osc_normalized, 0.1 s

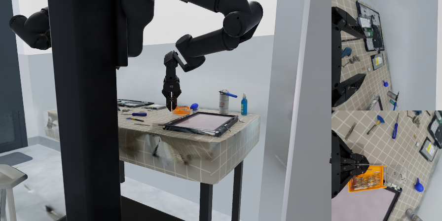R 192 -120 74, 37 24 -90, 54 -84 1, 4. L 266 335 257, 80 -20 -57, -24 -97 0, 108. Camera -715 -698 253, 81 55 -18, 56 -83 0

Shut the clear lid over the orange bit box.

[-0.048, -0.072, -0.001, 0.005, 0.006, -0.099, 1.00, 0.000, 0.000, 0.000, 0.000, 0.000, 0.000, -1.00]
